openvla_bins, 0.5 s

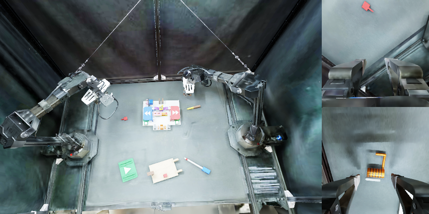R 154 -103 1165, -1 42 91, 0 91 -42, 57. L -312 -37 975, 4 42 91, -64 71 -30, 31. Camera 1036, -2 -43 -90

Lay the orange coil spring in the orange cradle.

128 128 127 128 128 128 228 128 128 128 128 128 128 127
